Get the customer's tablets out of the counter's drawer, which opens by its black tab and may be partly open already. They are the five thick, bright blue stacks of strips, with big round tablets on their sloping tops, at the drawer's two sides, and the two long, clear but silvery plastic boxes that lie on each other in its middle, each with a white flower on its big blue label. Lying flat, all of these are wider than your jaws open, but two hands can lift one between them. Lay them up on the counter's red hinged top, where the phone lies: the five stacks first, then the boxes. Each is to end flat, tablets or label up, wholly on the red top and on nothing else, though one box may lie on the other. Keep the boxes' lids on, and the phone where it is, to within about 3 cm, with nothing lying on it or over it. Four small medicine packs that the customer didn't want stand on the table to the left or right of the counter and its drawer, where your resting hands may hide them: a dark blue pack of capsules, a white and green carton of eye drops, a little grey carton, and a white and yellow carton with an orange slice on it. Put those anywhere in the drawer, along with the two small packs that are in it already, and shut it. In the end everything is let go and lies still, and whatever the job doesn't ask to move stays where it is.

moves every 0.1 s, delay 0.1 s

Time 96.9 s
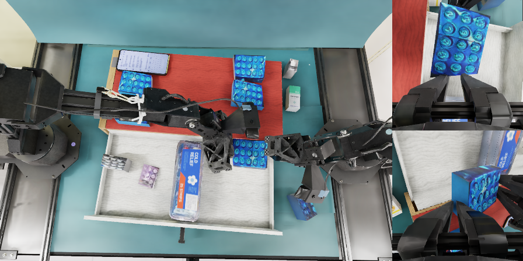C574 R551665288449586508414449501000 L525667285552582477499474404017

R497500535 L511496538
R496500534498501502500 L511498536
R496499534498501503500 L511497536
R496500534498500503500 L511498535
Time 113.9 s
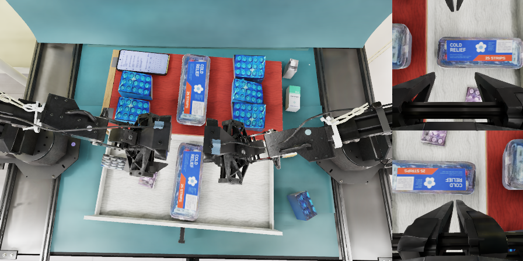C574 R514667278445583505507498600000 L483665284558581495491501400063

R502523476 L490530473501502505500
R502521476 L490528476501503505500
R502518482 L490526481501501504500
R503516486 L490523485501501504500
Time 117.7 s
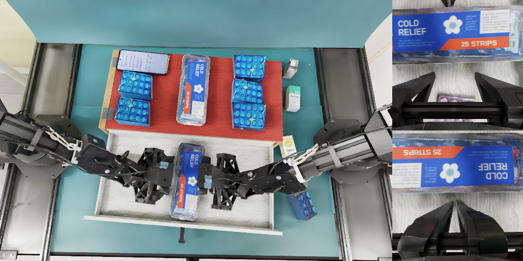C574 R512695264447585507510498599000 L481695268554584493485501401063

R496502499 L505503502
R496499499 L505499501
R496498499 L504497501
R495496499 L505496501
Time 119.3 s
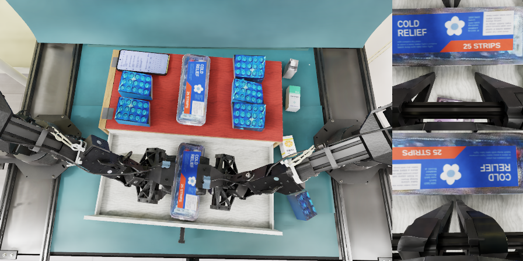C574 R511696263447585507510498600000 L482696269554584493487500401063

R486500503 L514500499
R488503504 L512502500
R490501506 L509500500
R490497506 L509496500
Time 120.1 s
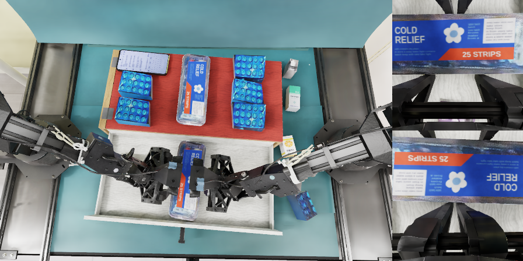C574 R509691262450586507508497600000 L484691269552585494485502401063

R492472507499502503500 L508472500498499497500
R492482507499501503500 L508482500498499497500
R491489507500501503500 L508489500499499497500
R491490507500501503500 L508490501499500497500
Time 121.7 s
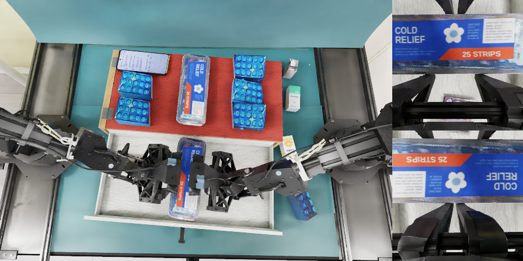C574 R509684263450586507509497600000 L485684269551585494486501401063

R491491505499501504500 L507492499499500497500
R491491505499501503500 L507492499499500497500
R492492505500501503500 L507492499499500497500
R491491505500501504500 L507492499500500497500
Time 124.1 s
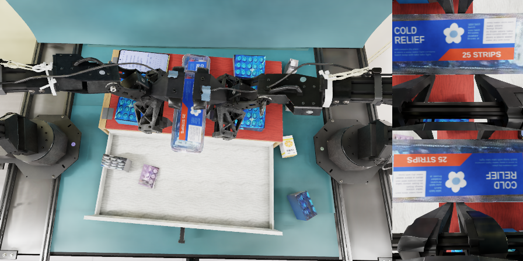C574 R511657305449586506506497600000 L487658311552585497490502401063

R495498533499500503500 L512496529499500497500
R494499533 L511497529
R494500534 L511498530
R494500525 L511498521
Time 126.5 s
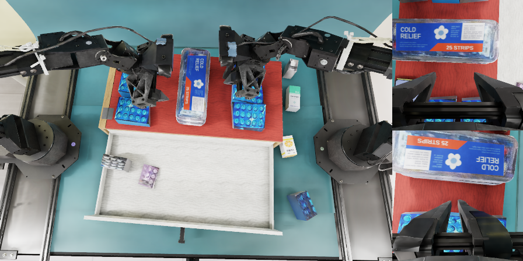C574 R525654330448586503495493600006 L483652323555583501496504400061

R523505508499492496506 L493499468502499502494
R528508508499490495506 L492499466502497502494
R532508511499488495500 L491497458504497502500
R524507509498493496500 L492501467503500502500
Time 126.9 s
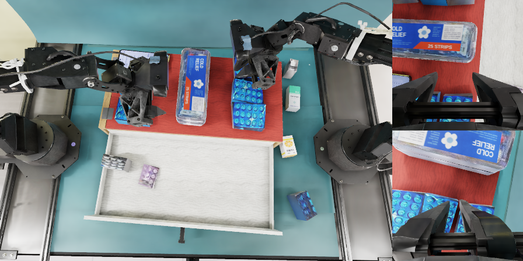C574 R534654335451587499482491598012 L481648311556583506501507400055

R524508507497492496507 L492502468504500503494
R527508507498490495507 L491503468504497503494
R531508511498489495500 L490502458504498503500
R523507507498492496500 L492504468504500503500
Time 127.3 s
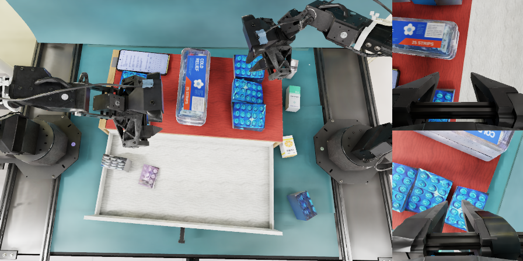C574 R543654340456590495470490595018 L479646299556582511505510401050

R523506506498492496506 L492504470504499503494
R525507507499489496506 L492504468504497502494
R530507511499488495500 L492502459505497502500
R522506509498492496500 L495502468505500502500
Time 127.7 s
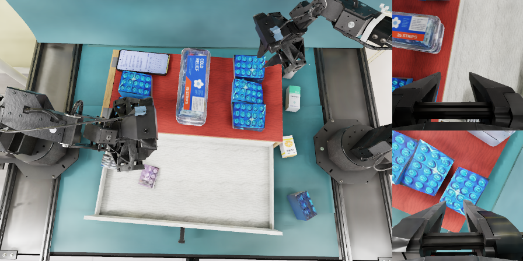C574 R552654345461592492457490590023 L476645288554582516509513401045

R520508508498492496507 L495504470505499502494
R521511509499489496507 L495504469505497502494
R526515512499488496500 L494504460506497502500
R518513508498492497500 L495504469505499502500
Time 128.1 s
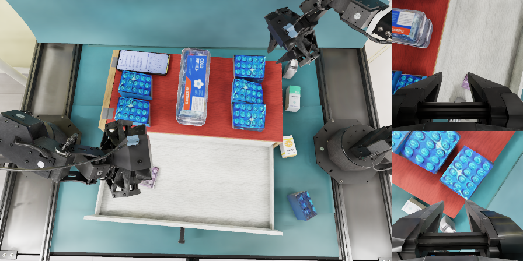C574 R560655350466593490446490584029 L474644276553582520513516402039

R518516507498492496506 L495505470506498502494
R520519508498490496506 L495505468506497502494
R524523510498488495500 L493505459506497502500
R519519506497492496500 L495504469505499501500
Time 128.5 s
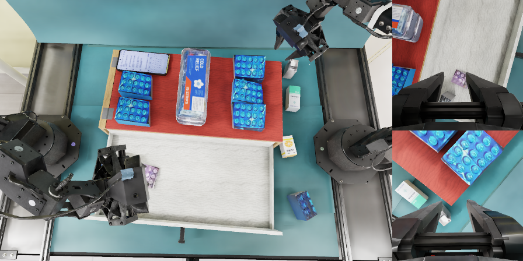C574 R567658355471595489436489576035 L472645264552582526517520403034

R518521504497492496507 L495504471505498501494
R520525504497489496507 L495505468506496501494
R524529507497488495500 L493505461507496501500
R519525503497492496500 L493504470506498501500
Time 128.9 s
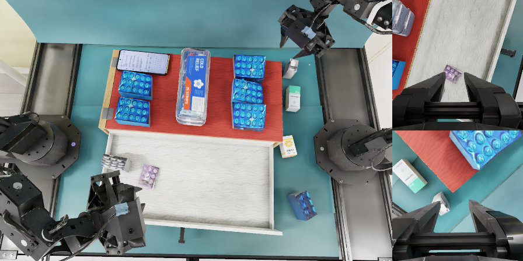C574 R574663360476596488427490567041 L470645253550581531521523405029

R519526501497492496506 L494510472506497501492
R520528502497490495506 L495515471506495500492
R524531504497489494500 L493519465507495500500
R518525501496492496500 L494514473506498500500
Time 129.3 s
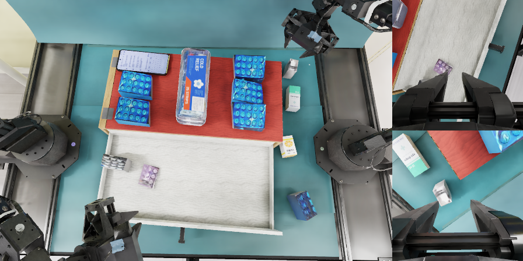C574 R581669364482598488419492558046 L468648241548580537526527407022

R514521498496494497500 L495521481506497501493
R512520497496495497500 L496529485507495500493
R513521497496494497500 L496536484508494500500
R511517495496496498500 L496526487506497500500
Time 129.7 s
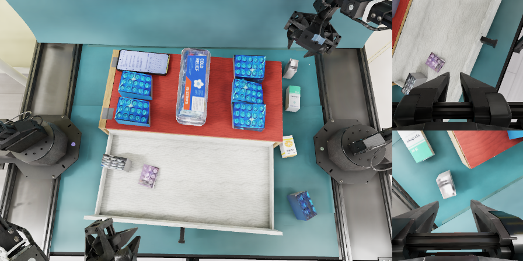C574 R585673367487598488414494551046 L467656234545578543531532410015

R506513493495498499500 L496528492506497500495
R503511491495499499500 L498534497506496500495
R502510491495499499500 L498541499506496500500
R502509491495500499500 L498530500505498500500
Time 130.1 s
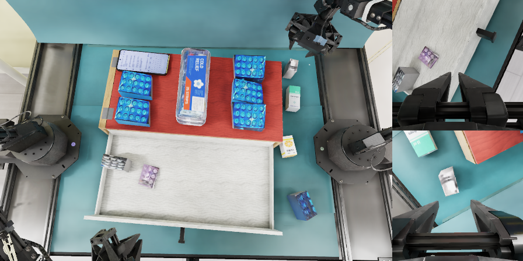C574 R587675368488599488413495549046 L467667230542576549536536414010

R501509491495500499500 L497530501505498500500
R501507492496500499500 L495533502506498501500
R500504495 L495534504507498501500
R500503497 L495528504506498501500
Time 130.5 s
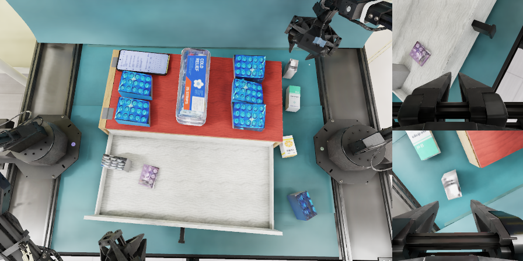C574 R587677366489598485413497549046 L467677230540575552539538416010

R499501498 L496522504505499500500
L496518503504499500491
L496516503504500500491
L496513503504500500500
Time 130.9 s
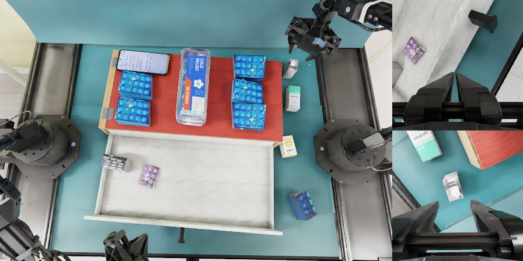C574 R587677366489598484413498549046 L467684230539574555541540418001

L496511503504500500500
L495510503504499500500
L496510503504500500500
L496510503504500500500
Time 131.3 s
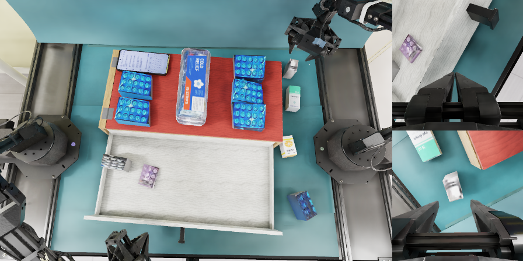C574 R587677366489598484413498549046 L467688230538573557542541419000

L497507502503500500500
L497504502
L497501502
L497500501
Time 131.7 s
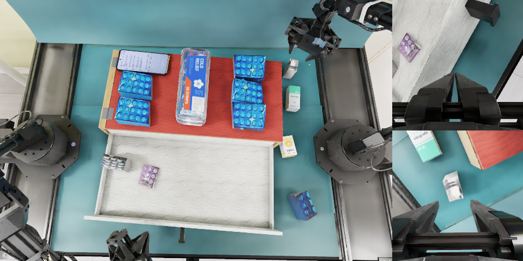C574 R587677366489598484413498549046 L466690230538573558542542420000

L497501501
L498501501
L498500501
hold
hold
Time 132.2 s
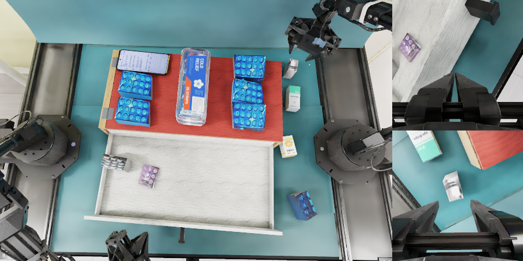C574 R587677366489598484413498549046 L466690230538572558542543420000

hold
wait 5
R499511498500497500500
R499520496500494500500
R498531493500492500500
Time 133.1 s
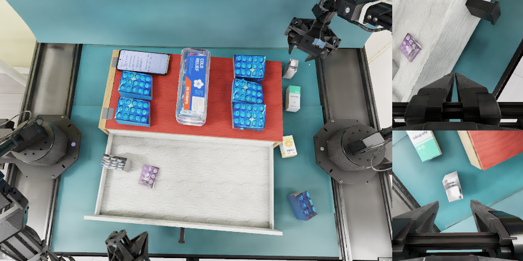C574 R587679366489598484412498547046 L466690230538572559542543420000

R498536492500491500500
R499526493499494500500
R499519494499497500500
R499517496
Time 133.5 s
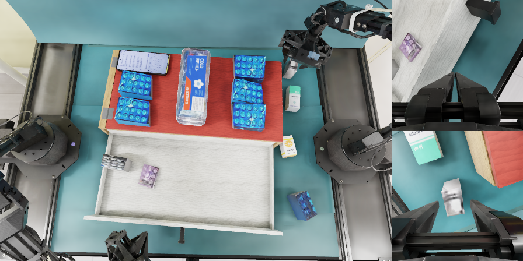C574 R586688364490598484408497540046 L466690230538571559542543420000

R499513497499499500461
R500507497499499500461
R501504497499500500475
R501503497499500500481
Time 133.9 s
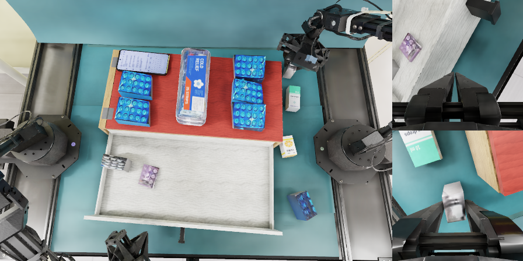C574 R586691364490598484408497539028 L466690230538571559542543420000

R501503496498500500481
R501503497499500500481
R501498497
R501492498
R501478498
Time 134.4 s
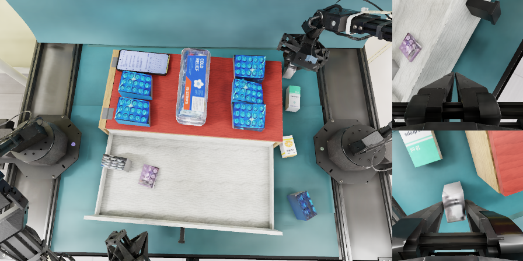C574 R586691364490598483408497539027 L466690230538571559542543420000

R500464500
R500470504
R499482505
R499492505
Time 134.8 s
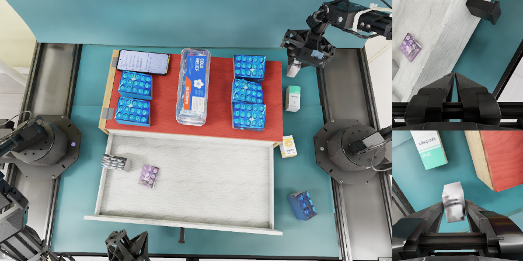C574 R586684362490598481408498538027 L466690230538571559542544420000

R499493506
R499494506
R499494506
R499495504
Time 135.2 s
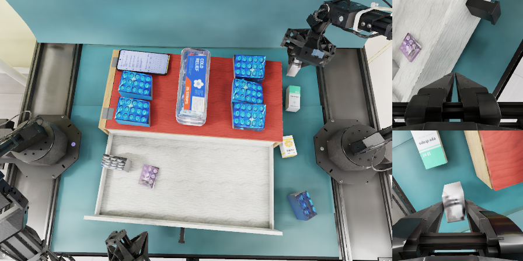C574 R586683362490598482408498538027 L466690230538571559542544420000

R499496503
R500498502
hold
hold
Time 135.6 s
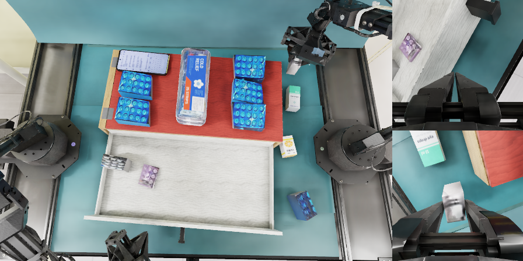C574 R586682363490598483408497539027 L466690230538571559542544420000

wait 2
R498490490
R496479480
R493467466
R491461456
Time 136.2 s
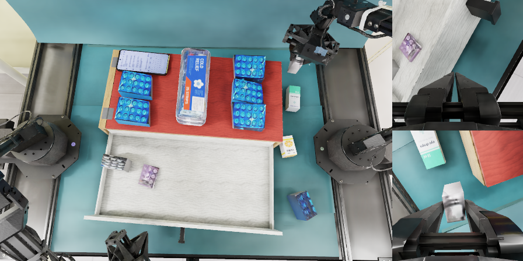C574 R585676360489598485408496540027 L466690230538571559542544420000

R491458451498498499490
R490458450498498499490
R487463448498498499490
R484467446497498499490
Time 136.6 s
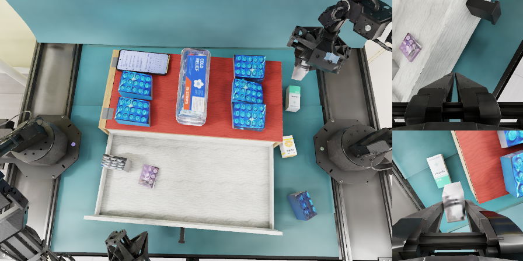C574 R581659345489598485408496540027 L466690230538571559542544420000

R481478451497498499490
R480486458
R480490463
R486494474
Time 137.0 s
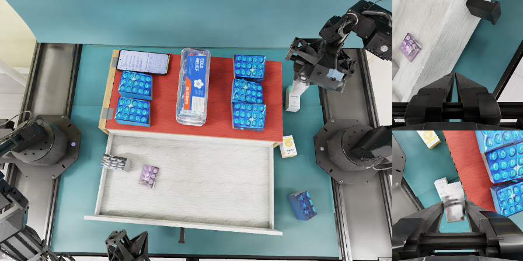C574 R574650329489598484408497539027 L466690230538571559542544420000

R483497475
R478498473
R473498467
R480499476
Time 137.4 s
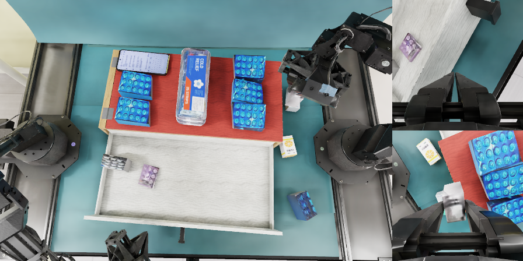C574 R568648319490598483408498540027 L466690230538571559542544420000

R479501476
R476503474
R471503467
R478503476
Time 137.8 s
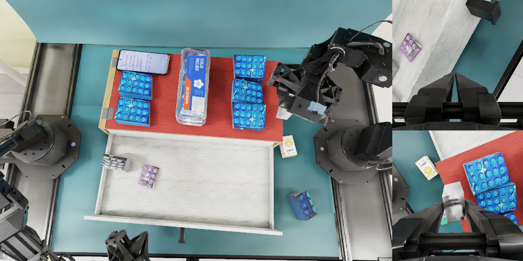C574 R561647310490598483408497539027 L466690230538571559542544420000

R479503477
R476503474
R471503468
R478503476
